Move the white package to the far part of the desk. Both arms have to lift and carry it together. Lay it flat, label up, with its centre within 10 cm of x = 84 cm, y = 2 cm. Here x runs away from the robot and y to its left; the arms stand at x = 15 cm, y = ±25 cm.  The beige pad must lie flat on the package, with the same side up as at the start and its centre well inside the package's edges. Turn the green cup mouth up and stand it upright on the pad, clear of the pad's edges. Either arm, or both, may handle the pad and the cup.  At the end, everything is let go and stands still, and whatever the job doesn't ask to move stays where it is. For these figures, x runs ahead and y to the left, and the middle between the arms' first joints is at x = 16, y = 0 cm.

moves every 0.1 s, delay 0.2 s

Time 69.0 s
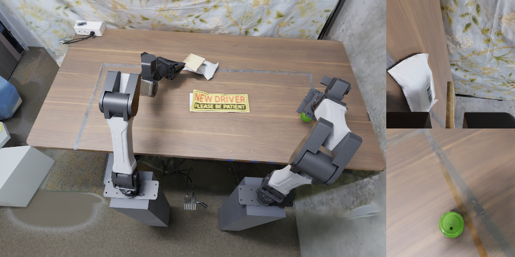C562 R620694366535578552583499445067 L492687430556523579512403519005

L500503499
L500503499
L500502499
hold
hold
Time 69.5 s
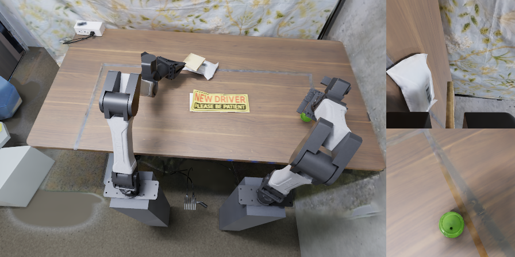C562 R620694366535578552583499445067 L492687430556522580512403519005

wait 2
L501502501
L502503502
L505505507499498500495
L508505511500497500495
L513506517500495500495
L514507521500494500495
L513509524500493500495
L510511524500493500495
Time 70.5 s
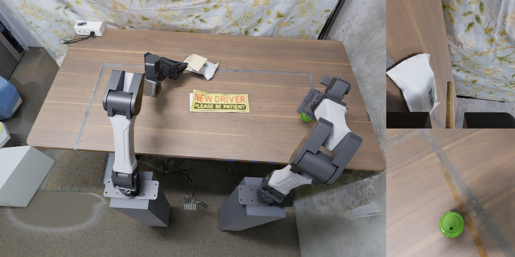C562 R620694366535578552583499445067 L496690432555523580513403520005

L505515518500493500495
L502517513499494499495
L499514508500496499495
L498509507501497499495
L498502506502498499495
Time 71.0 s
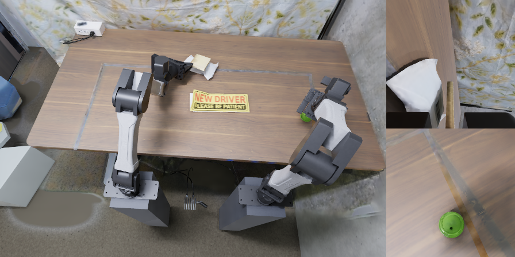C562 R620694366535578552583499445067 L500697438551525582513403522005

L498502505
L498502504
L498501503
L497501503
L497501503
